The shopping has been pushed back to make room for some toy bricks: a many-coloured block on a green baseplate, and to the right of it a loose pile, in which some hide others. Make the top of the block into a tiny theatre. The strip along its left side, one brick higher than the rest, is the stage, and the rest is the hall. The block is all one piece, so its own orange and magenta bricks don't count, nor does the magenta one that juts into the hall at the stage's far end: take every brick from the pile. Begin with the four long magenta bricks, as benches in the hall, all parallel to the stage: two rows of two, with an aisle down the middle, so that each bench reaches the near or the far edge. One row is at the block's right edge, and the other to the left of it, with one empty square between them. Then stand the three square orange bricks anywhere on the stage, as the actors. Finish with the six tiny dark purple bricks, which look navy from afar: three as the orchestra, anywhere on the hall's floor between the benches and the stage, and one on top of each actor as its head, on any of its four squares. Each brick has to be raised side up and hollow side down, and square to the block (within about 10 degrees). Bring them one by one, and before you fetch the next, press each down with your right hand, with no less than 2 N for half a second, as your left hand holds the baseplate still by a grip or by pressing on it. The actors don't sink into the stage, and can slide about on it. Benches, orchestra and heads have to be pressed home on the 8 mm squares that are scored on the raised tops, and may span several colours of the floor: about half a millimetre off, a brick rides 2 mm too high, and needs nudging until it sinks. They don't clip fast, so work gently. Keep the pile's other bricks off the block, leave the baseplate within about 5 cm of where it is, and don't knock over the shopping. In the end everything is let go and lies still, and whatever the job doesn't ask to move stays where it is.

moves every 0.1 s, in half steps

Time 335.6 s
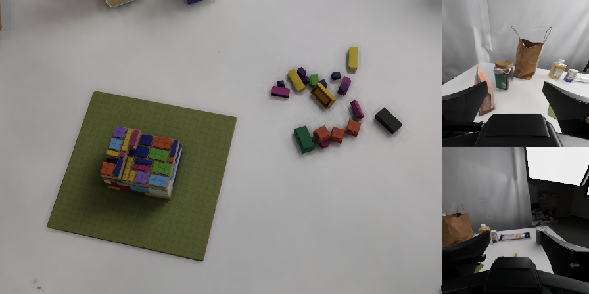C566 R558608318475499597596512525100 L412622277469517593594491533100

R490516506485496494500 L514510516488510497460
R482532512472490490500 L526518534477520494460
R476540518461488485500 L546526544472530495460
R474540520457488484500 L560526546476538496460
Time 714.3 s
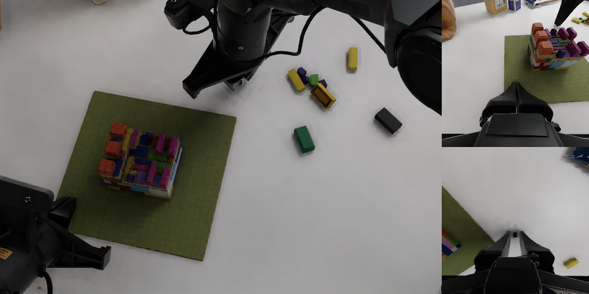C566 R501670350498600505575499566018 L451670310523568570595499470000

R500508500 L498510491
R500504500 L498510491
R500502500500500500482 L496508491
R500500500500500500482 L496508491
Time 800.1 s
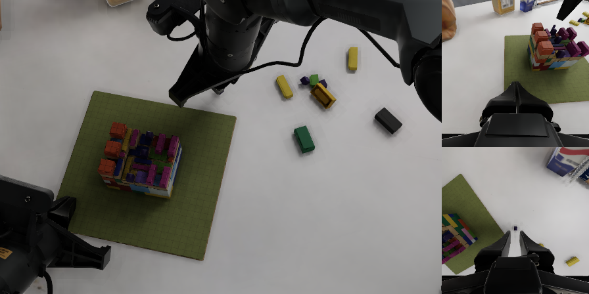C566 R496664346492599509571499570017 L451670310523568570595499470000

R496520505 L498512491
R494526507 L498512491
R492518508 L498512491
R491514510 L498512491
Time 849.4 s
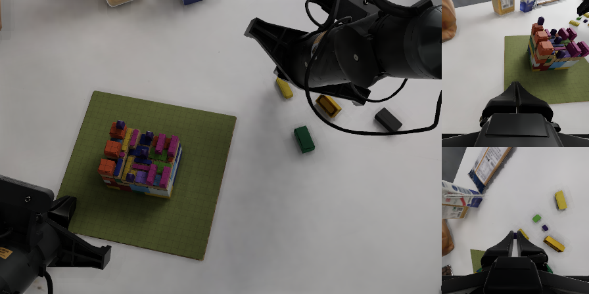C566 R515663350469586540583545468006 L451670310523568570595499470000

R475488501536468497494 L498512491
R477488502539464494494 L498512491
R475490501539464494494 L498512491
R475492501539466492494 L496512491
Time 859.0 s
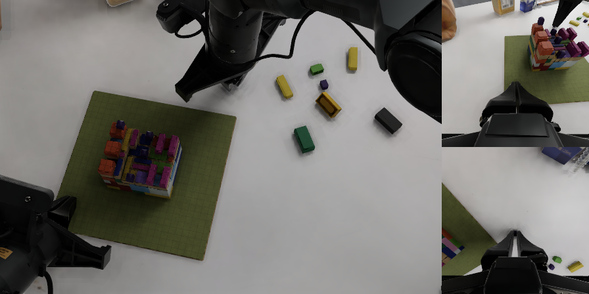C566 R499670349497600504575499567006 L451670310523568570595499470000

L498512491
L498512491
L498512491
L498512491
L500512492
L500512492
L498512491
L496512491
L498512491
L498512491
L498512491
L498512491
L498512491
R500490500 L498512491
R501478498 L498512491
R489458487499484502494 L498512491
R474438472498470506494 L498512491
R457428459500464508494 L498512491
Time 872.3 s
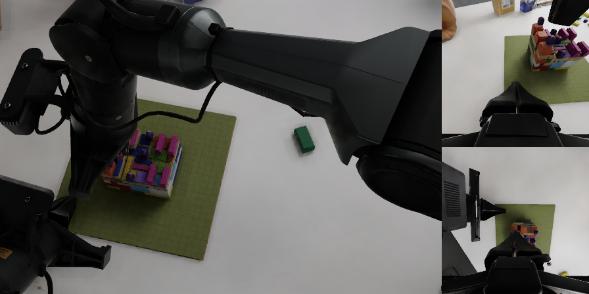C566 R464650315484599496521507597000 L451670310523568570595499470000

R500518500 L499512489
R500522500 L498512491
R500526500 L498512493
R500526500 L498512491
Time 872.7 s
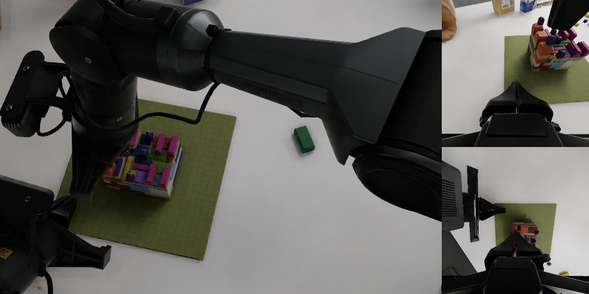C566 R464651315484599496521508597000 L451670310523568570595499470000

R500526500 L498512491
R500528500 L498512491
R501528498 L500512492
R501524498 L498512491
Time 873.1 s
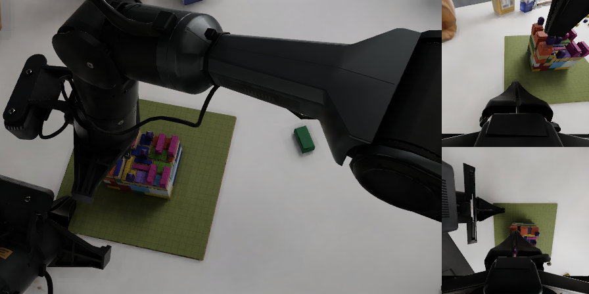C566 R464653315484599496522508597000 L451670310523568570595499470000

R501520498 L498512491
R501518498 L498512491
R501518498 L498512491
R501516498 L498512491
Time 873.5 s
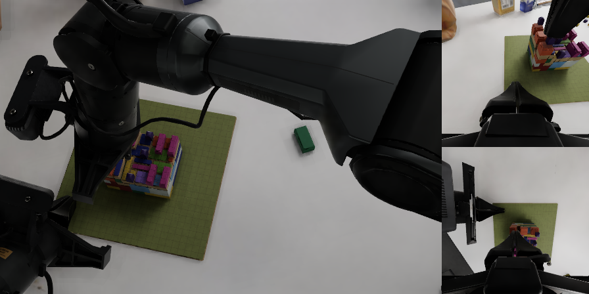C566 R464653316484599496522507597000 L451670310523568570595499470000

R501514498 L498512491
R501514498 L498512491
R501514498 L498512491
R501514498 L500512492
R501512498 L500512492
R501514498 L498512491
R501514498 L496512491
R501514498 L498512491
R501514498 L498512491
R501514498 L498512491
R501512498 L498512491
R501514498 L498512491
R502492499 L498512491
R504470499 L498512491
R504474499 L498512491
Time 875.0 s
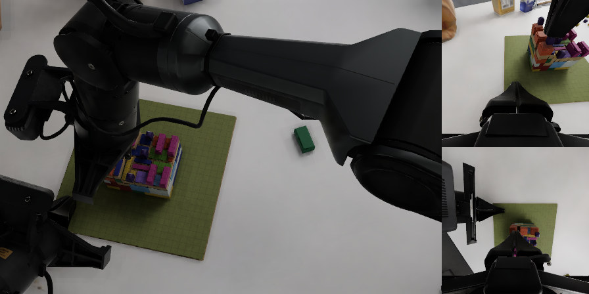C566 R464653316484599496521507597000 L451670310523568570595499470000

R504478499 L498512491
R513472506501514498500 L498512491
R520466512501530496500 L498512491
R543466524502542494519 L498512491
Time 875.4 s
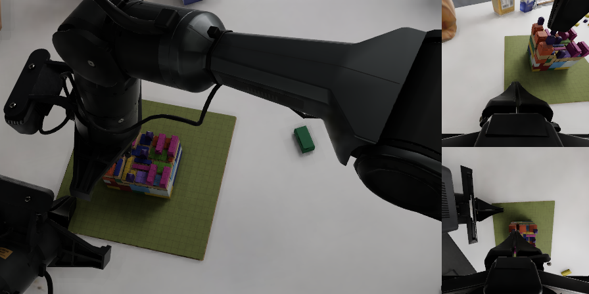C566 R466651316485599497529507595002 L451670310523568570595499470000

R561468533502546492519 L498512493
R578478540500544492513 L498512493
R584484542500540494500 L496512491
R577488538500534494500 L496512491
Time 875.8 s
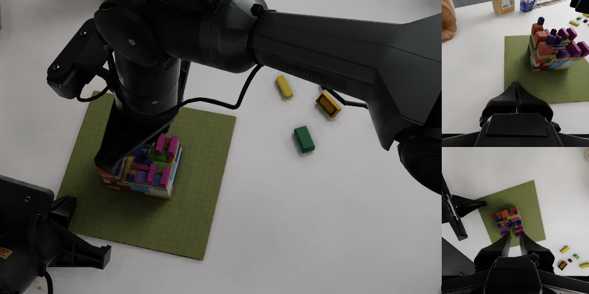C566 R478650322491600500551505586018 L451670310523568570595499470000

R572490540501530496500 L498512491
R571492542502528499500 L498512491
R573494543502528499500 L498512491
R575496543502528499500 L498512491
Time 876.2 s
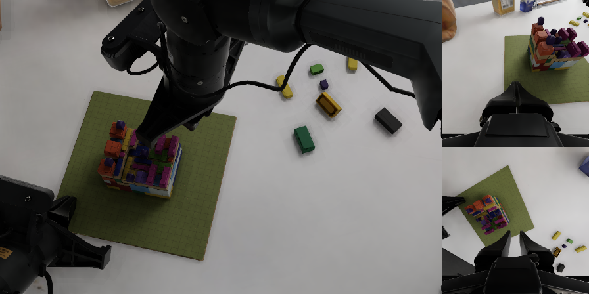C566 R488652327493600501562504578018 L451670310523568570595499470000

R575498543501528498500 L498512491
R575498543501528498500 L498512491
R575502543501528498500 L498512493
R575502543502528499500 L498512493
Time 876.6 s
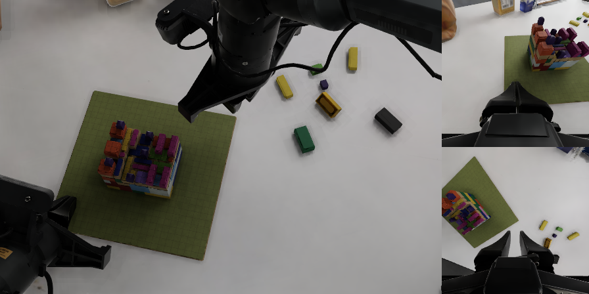C566 R501654334496600500573503568018 L451670310523568570595499470000

R574504541503526497500 L498512491
R574506541501528496500 L498512491
R575508543501530496500 L500512492
R574510541501530498500 L500512492
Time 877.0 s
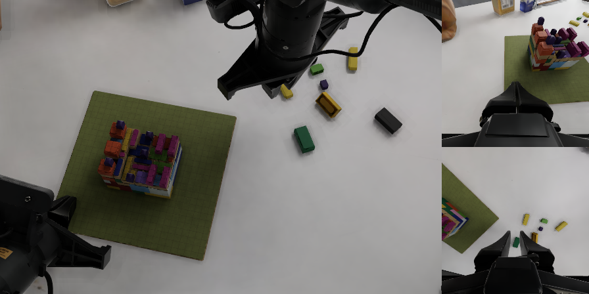C566 R513657340498600500583501556018 L451670310523568570595499470000

R566510539501530498500 L498512491
R557510532499528498500 L496512491
R546510527499524498500 L498512491
R540510521499520498500 L498512491
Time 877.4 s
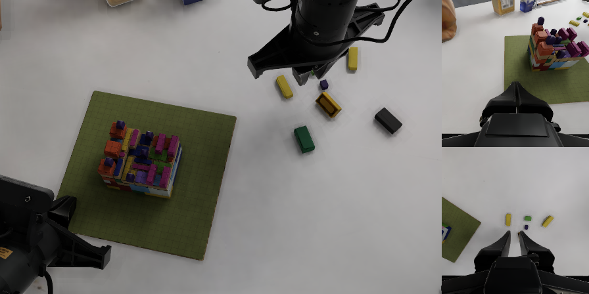C566 R523660346499600500591500542018 L451670310523568570595499470000

R525506513499514498500 L498512491
R520506510499512498500 L498512491
R516508509499510498500 L498512491
R516508511501510498500 L498512493
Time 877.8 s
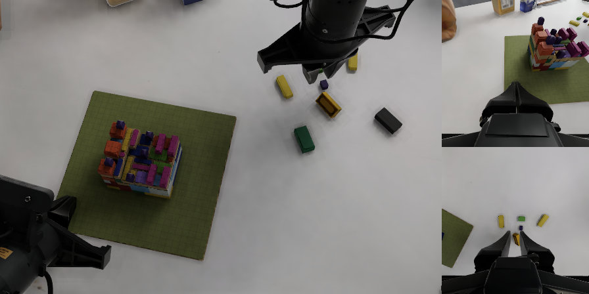C566 R526662347500600499593500536018 L451670310523568570595499470000

R516508509501508498500 L498512493
R514506508501508498500 L498512491
R514506508501508498500 L498512491
R514506508501508498500 L498512491
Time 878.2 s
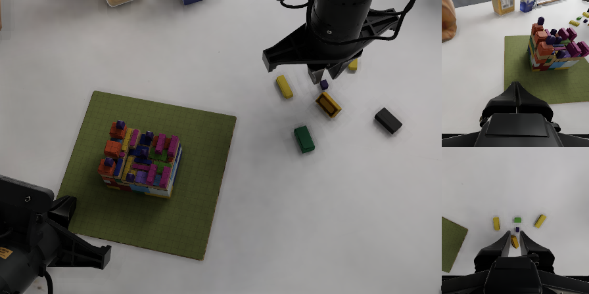C566 R528664348501600499594499533018 L451670310523568570595499470000

R511502505500506500500 L498512491
R507498504 L498512491
R505496504 L496512491
R501494502 L496512491
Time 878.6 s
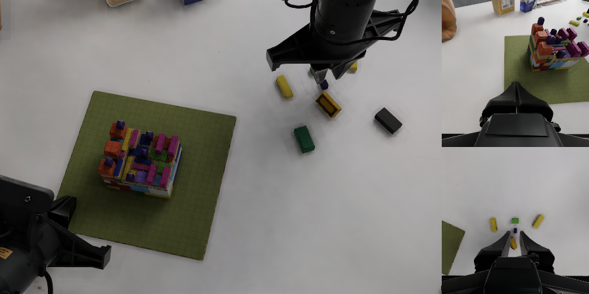C566 R529665349501600499595499532018 L451670310523568570595499470000

R502494501 L498512491
R502494501 L498512491
R502494501 L498512491
R500494500 L498512491
R500496500 L499512489
R499496502 L499512489
R499496502 L498512491
R499496502 L498512491
R497496503 L498512491
R495506503 L496512491
R494516500 L496512493
R494522498501502498500 L498512493
R495524496 L498512491
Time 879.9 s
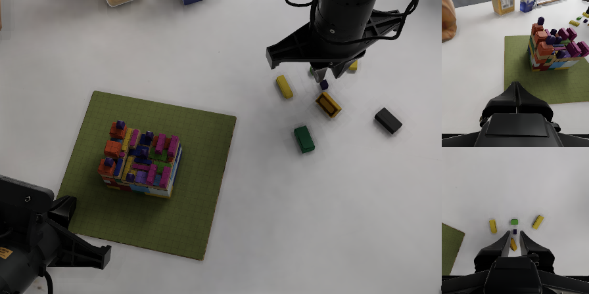C566 R529665349501600499596499529018 L451670310523568570595499470000

R497526495 L499512489
R499528496 L498512491
R498530493 L498512491
R498530493 L498512491
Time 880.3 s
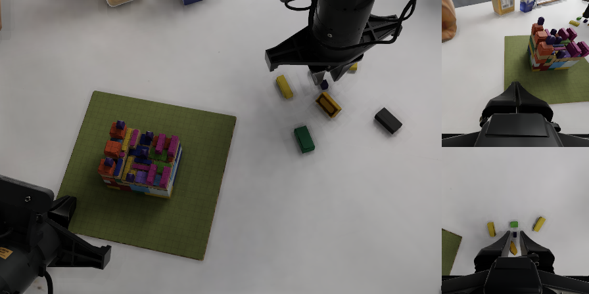C566 R529668350501600500596499528018 L451670310523568570595499470000

R500526494 L498512491
R500520494 L500512492
R500514494 L500512492
R500512494 L498512491
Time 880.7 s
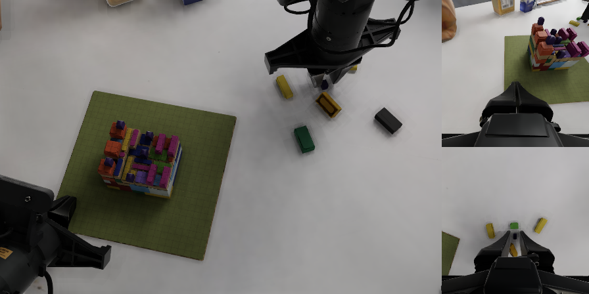C566 R529669350501600500596499528018 L451670310523568570595499470000

R500512494 L496512491
R500510494 L498512491
R499508496 L498512491
R499504498498498499482 L498512493
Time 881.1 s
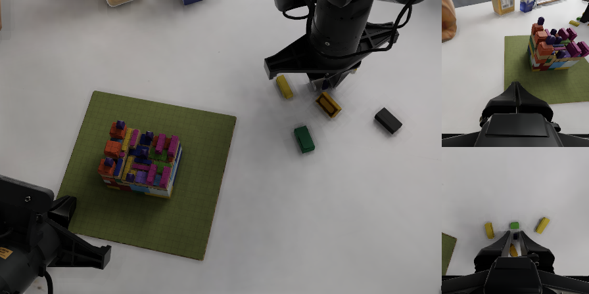C566 R529671349502600499596498529012 L451670310523568570595499470000

R498500499500498500482 L498512493
R500500500500500500493 L498512491
R500500500500500500494 L498512491
R500500500500500500494 L498512491
L498512491
L498512491
L498512491
L496512491
L496512491
L498512491
L498512491
L498512491
L498512491
L498512491
L498512491
L498512491
L498512491
R500486500 L498512491
R501474498 L498512491
R499470498499516502494 L498512491
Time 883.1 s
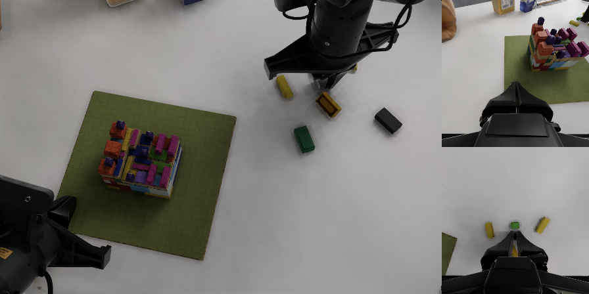C566 R529670349502600499596498529006 L451670310523568570595499470000

R494466498499532502494 L498512491
R488468497501544502494 L498512491
R485470494501550502494 L498512491
R480472490501550502494 L498512491
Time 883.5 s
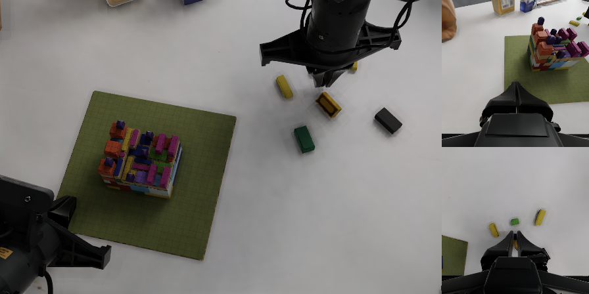C566 R528667348502600499600498508006 L451670310523568570595499470000

R477474487502550501494 L498512491
R473478486502550501494 L498512491
R471480484502550501494 L498512491
R471484484502550501494 L498512491
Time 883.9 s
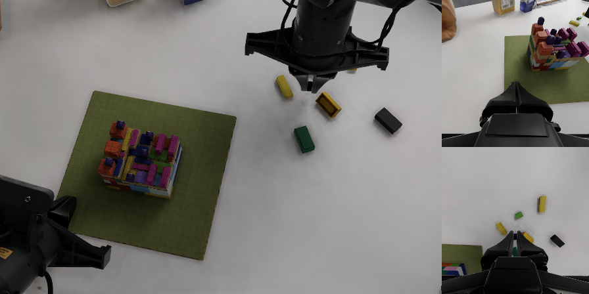C566 R523666345502600499598498481006 L451670310523568570595499470000

R471486484502550501494 L498512491
R471490486502550501494 L498512491
R471492486504550501494 L498512491
R473496486502550501494 L496512491
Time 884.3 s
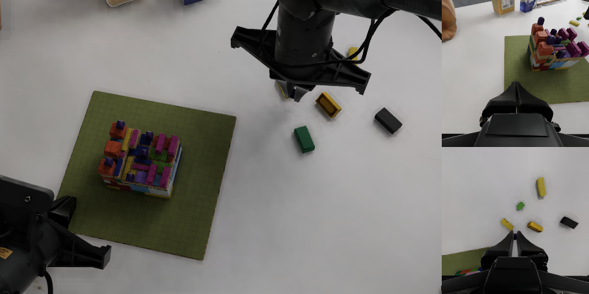C566 R519665343502600500591499458006 L451670310523568570595499470000

R473502486502550501494 L496512491
R476506489502550501494 L498512493
R478510490502552501494 L498512493
R483516493502544501494 L498512491
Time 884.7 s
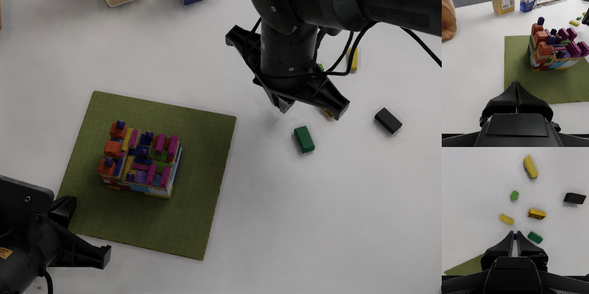C566 R515666340502600500576498435006 L451670310523568570595499470000

R487520496502538501494 L498512491
R492522500502524501494 L500512492
R495520503502512501494 L498512491
R499514502500504500514 L498512491
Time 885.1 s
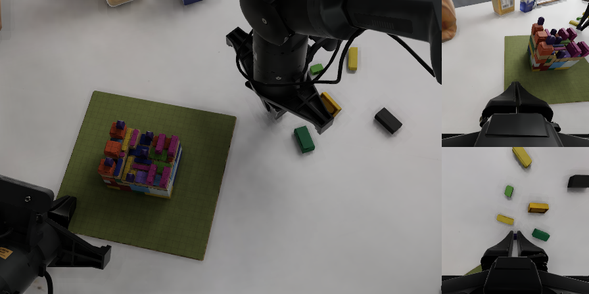C566 R513670340502600501564499423007 L451670310523568570595499470000

R502508501500502500508 L498512491
R502502499500500500505 L498512491
L498512491
L498512491
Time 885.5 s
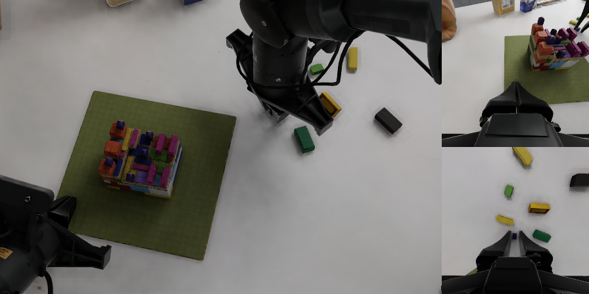C566 R513671340502600501564499423014 L451670310523568570595499470000

L498512491
L499512489
L499512489
L498512491
R500486500 L498512491
R501474498 L498512491
R499476502500486500500 L498512491
R501480502498470499500 L498512493
R501486502498458499500 L498512493
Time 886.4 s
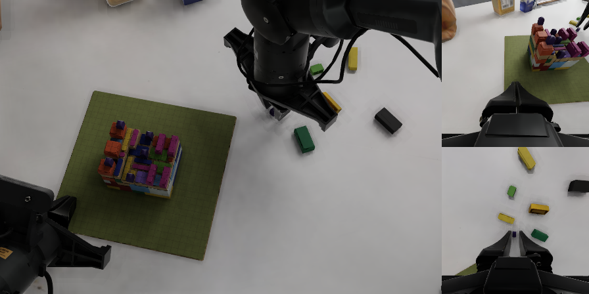C566 R514669340502600501571499430014 L451670310523568570595499470000

R499488502498452501500 L500512492
R498488501498452501500 L498512491
R498490499498452501500 L498512491
R500490500496454501504 L498512491
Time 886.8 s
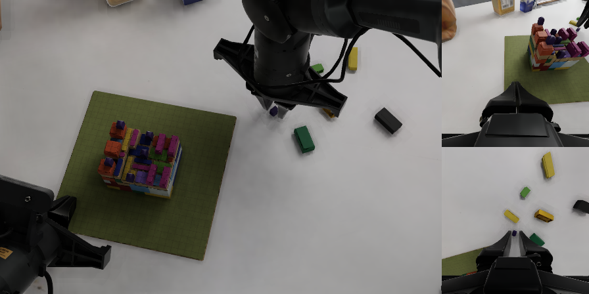C566 R513668339502600501588498452015 L451670310523568570595499470000

R500488500496454501500 L498512491
R500490500498468501500 L498512491
R498490501499484502500 L499512489
R497490503 L499512489
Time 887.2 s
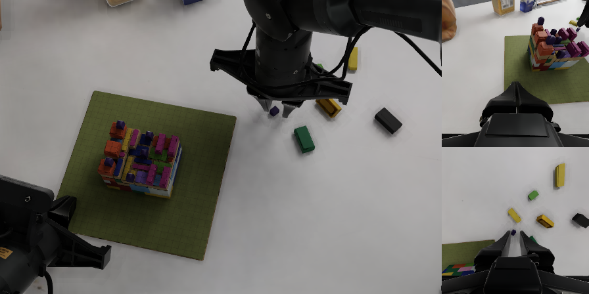C566 R514668339502600500595498468018 L451670310523568570595499470000

R497492503 L498512491
R497492503 L498512493
R498492501 L498512491
R498494501 L498512491
R499494502 L498512491
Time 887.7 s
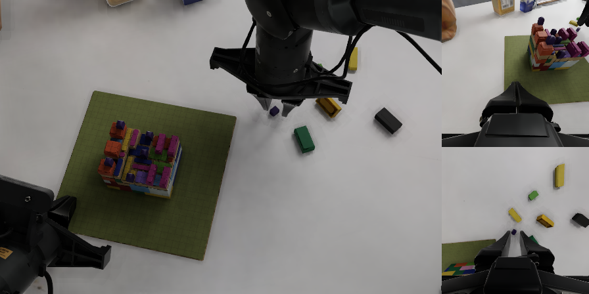C566 R513667339502600500595498468018 L451670310523568570595499470000

L498512491
L498512491
L500512492
L500512492
L498512491
L496512491
R500500500498484499500 L498512491
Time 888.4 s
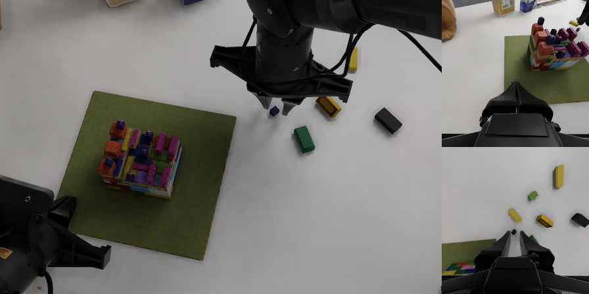C566 R513667339502600500595498469018 L451670310523568570595499470000

R498498499498468499500 L498512491
R498498499498456499500 L498512491
R499498498498452499500 L498512491
R501498498498452499500 L498512491
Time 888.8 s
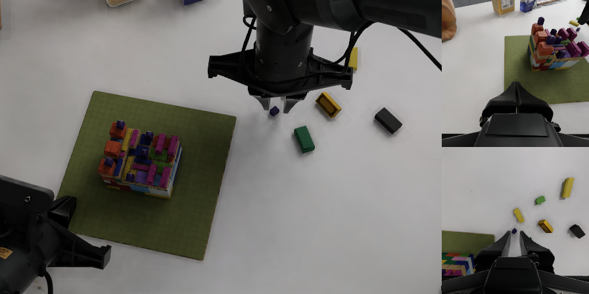C566 R513666339502600499600498491018 L451670310523568570595499470000

R500498500498452499500 L498512491
R500498500498452499500 L498512491
R498496499498452499500 L499512489
R499496498498450499500 L499512489
